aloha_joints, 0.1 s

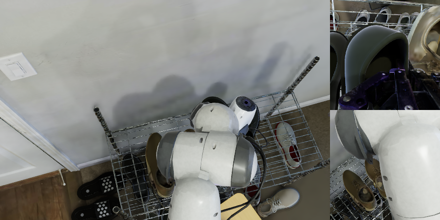R joints -37 54 -14 -111 28 146 -55, 302 -400 -120, -13 21 -97, 30 94 17, 8. Camera 132 -27 1256, 30 -19 -93, -54 -84 0
[-0.645, 0.935, -0.243, -1.941, 0.480, 2.548, -0.956, 0.09]

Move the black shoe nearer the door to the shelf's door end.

[-0.627, 0.883, -0.266, -1.991, 0.456, 2.527, -0.945, 0.00]
